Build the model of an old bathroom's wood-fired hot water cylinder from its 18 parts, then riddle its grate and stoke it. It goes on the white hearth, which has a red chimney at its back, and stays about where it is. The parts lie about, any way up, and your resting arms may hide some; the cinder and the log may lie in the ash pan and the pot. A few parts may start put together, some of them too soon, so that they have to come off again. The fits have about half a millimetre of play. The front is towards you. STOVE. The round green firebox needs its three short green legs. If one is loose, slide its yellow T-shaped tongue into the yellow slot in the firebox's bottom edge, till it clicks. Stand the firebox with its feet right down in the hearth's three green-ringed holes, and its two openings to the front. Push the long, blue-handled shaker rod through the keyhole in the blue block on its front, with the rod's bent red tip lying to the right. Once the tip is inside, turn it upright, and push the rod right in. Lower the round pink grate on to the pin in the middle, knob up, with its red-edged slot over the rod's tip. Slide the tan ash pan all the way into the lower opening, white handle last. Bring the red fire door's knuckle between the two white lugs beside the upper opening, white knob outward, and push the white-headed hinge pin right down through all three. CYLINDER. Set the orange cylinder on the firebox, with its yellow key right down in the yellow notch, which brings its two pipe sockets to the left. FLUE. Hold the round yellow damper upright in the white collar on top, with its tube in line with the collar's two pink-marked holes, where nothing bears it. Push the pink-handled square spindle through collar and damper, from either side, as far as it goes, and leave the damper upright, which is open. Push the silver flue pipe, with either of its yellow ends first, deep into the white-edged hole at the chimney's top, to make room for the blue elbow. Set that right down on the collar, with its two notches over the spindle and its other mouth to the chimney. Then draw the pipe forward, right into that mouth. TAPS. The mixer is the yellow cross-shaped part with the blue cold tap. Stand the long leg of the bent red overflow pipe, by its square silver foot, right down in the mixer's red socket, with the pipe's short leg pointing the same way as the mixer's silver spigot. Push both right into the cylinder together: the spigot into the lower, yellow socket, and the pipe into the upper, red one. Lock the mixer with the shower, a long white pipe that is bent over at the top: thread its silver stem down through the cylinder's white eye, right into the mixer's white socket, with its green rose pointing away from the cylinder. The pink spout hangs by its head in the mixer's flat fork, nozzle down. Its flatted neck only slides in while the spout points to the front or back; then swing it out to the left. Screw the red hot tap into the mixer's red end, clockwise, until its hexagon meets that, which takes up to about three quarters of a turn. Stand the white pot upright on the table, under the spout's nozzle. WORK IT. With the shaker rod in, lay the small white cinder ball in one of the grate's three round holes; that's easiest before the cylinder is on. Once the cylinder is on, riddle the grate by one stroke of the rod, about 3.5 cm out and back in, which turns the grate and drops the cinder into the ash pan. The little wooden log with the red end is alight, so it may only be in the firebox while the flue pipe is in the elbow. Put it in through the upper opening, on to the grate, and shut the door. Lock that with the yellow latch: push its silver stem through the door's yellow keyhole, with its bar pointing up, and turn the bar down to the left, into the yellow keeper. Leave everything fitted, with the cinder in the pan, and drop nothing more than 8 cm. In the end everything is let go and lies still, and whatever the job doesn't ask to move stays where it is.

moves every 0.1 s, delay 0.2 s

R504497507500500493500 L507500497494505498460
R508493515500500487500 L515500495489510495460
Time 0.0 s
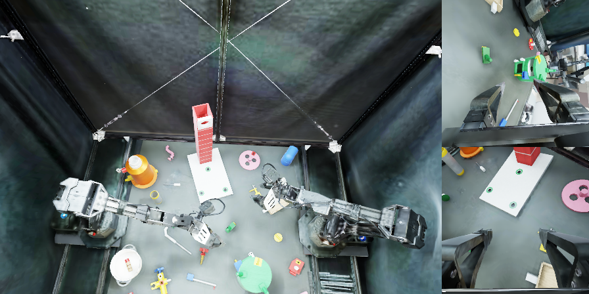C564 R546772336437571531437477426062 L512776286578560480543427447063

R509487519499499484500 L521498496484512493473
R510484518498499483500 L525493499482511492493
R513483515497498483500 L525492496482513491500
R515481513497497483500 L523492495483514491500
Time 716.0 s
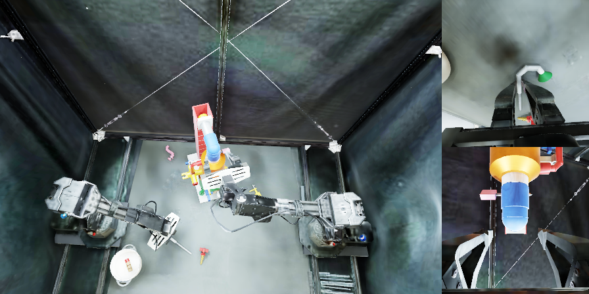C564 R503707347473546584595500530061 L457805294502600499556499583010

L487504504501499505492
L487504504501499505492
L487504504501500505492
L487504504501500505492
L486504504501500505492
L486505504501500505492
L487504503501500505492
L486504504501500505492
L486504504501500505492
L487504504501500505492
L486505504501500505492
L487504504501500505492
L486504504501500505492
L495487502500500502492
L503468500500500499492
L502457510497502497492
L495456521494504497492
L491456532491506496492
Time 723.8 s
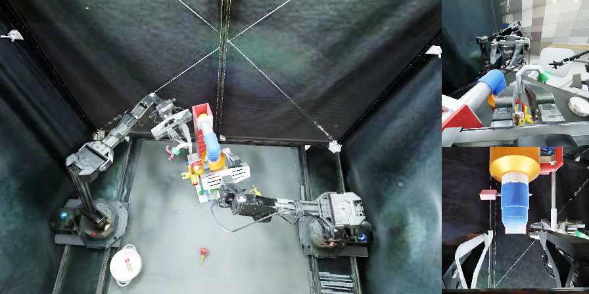C564 R503707347473546584595500530061 L482708353559503420420499441010

L494498498
L494498498
L493498498
L493498498
L493498498
L493498498
L494498498
L493497498
L494498498
L494498498
L494498498
L493498498
L493498498
L494497498
L495498499
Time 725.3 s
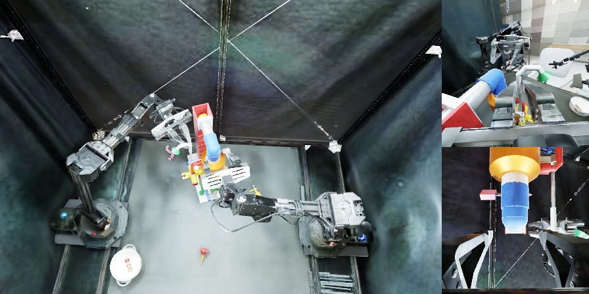C564 R503707347473546584595500530061 L482709353559503419419499441009

L495497498
L495497498
L495497498
L495497498
L495498498
L495497498
L495497498
L495497499
L495497498
L495497498
L495497498
L495497498
L494499498500501498492
L494502499500501497492
L492503498500501497492
L491503497500501497492
L491503497
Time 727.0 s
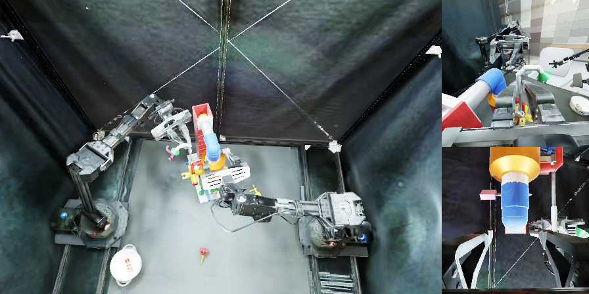C564 R503707347473546584595500530061 L481710353559502419419501441009

L493503498
L494500497
L496499498
L496498498
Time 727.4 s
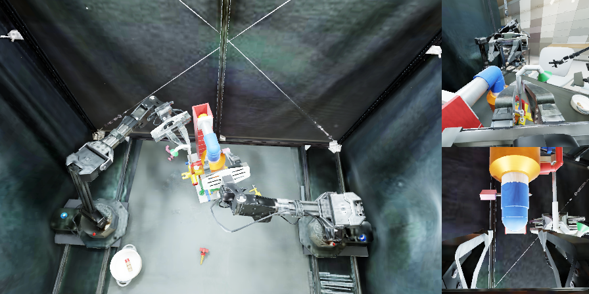C564 R503707347473546584595500530061 L481712353559501419419502441009

L496498498
L495497498
L496498498
L496497497
L495497498
L496498497
L496498498
L496498497
L495497498
L496497497
L496498498
L496498497
L496498497
L496498498
L496497497
L496497497
L495497498
L496498499
L496499500500500500492
L496499500
L495498498
L494498499
L493497498
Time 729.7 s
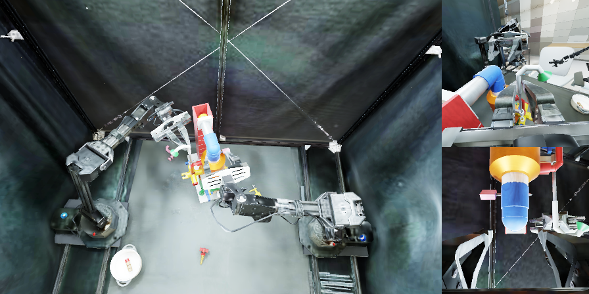C564 R503707347473546584595500530061 L481712353559502419419502441009

L493497498
L493498497
L493499497
L494500496
L494502498
L494501498
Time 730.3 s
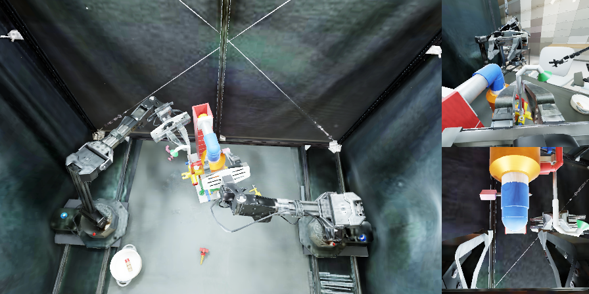C564 R503707347473546584595500530061 L480713353559502419419501441009

L495503498
L496505499
L497505499499501500492
L496502498
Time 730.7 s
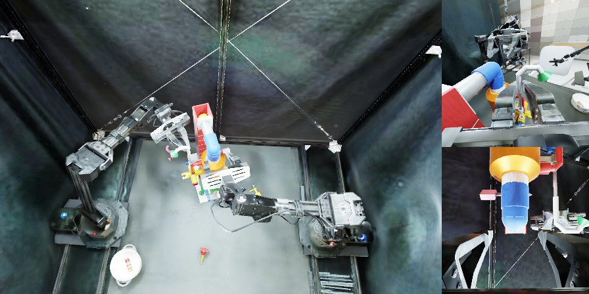C564 R503707347473546584595500530061 L480715353559502419419502441009

L497499497498501499492
L497499498
L497498497
L497499498
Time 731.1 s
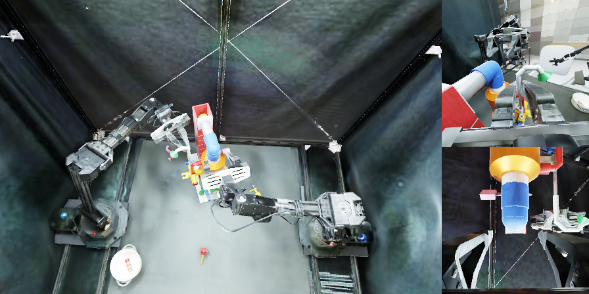C564 R503707347473546584595500530061 L480715353559502419419502441009

L496499498
L496498497
L496498498
L496498497
L497498498
L497499498
L498499498
L498499498
L498499498
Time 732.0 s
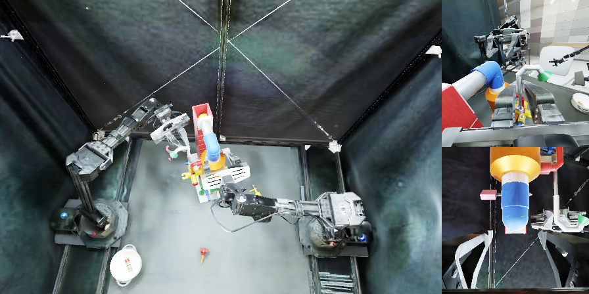C564 R503707347473546584595500530061 L480715353559501419419502441009

L498498499
L498498498
L498499498
L498498498
L498499499
L497498498
L498499498
L498498498
L498498498
L498498498
L498498498
L500501497501501501493
L501505497502501501492
L501508497
L501510497501501502493
L501512497
L502514498
L502515499
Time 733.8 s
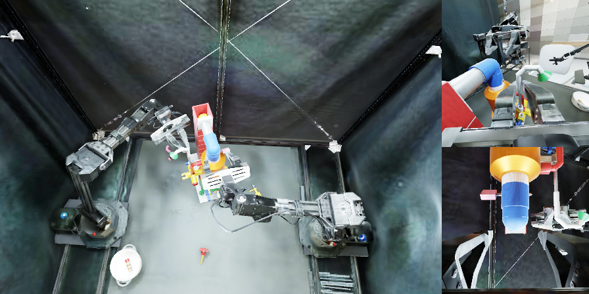C564 R503707347473546584595500530061 L480717353559503419419503441009

L501515499
L501514498
L501513498
L501510498
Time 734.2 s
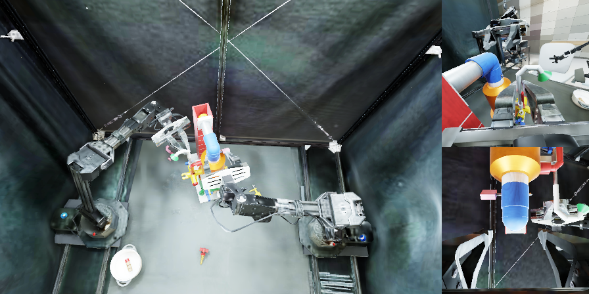C564 R503707347473546584595500530061 L480721353559503419419503441009

L501510497
L501510498
L501510497
L500505498
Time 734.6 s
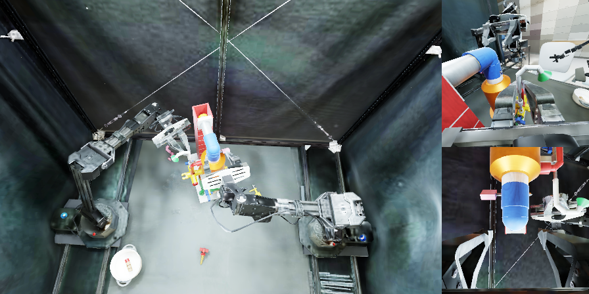C564 R503707347473546584595500530061 L480724353559503419419503441009

L500500499
hold
hold
hold
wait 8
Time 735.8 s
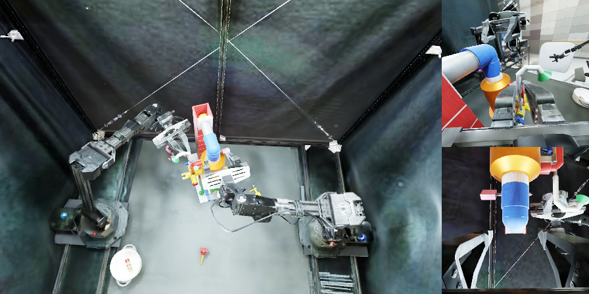C564 R503707347473546584595500530061 L480725353558503419419502442009

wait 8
L500505500
L500509501499500501493
L500511500
L500511501
L499511500
L499511500
L500511500
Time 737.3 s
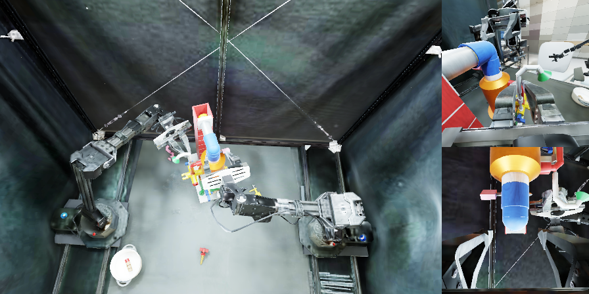C564 R503707347473546584595500530061 L480727353558503418418501442009

L500511499500499500493
L500507499
L499503500500499499493
L499503500
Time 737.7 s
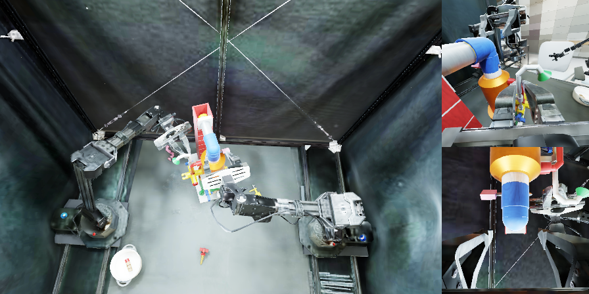C564 R503707347473546584595500530061 L480729353558503418418502442009

L499503500
L499503500
L499503499
L499504499
